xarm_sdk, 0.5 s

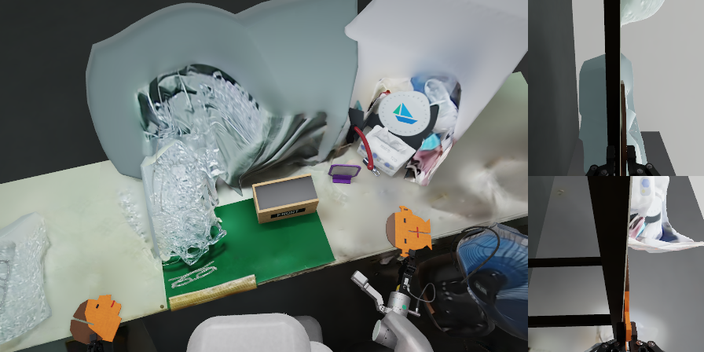R 332 -473 1, 90 -44 -1, 0 -1 100, 3. L 152 466 -2, 98 19 0, 0 1 100, 13. Camera 73 -12 1133, 44 -2 -90, -6 -100 -1
right.set_servo_cartesian([332.5, -473.4, 0.8, 90.4, -0.1, 63.8])
right.set_gripper_position(40)
left.set_servo_cartesian([152.4, 465.6, -1.5, 90.3, 0.7, 100.8])
left.set_gripper_position(155)

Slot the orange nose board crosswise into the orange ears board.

right.set_servo_cartesian([333.1, -471.3, 12.3, 90.5, -0.1, 63.8])
right.set_gripper_position(0)
left.set_servo_cartesian([154.0, 466.5, 5.5, 90.2, 0.3, 100.7])
left.set_gripper_position(0)
